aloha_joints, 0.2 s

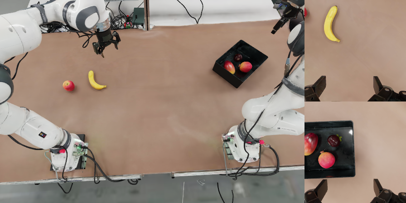R joints -26 19 -1 -91 1 111 -64, 602 -809 293, 0 -1 -100, 64 -77 1, 84. L joints -33 -6 -4 -117 -1 111 -73, 427 225 342, -1 0 -100, 62 -78 -1, 84. Camera -249 9 1076, 44 -1 -90, -4 -100 -1
[-0.570, -0.110, -0.062, -2.041, -0.014, 1.942, -1.272, 1.00, -0.445, 0.340, -0.016, -1.582, 0.023, 1.932, -1.117, 0.99]

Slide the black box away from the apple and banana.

[-0.570, -0.110, -0.062, -2.041, -0.014, 1.942, -1.272, 1.00, -0.444, 0.344, -0.016, -1.579, 0.022, 1.932, -1.116, 1.00]
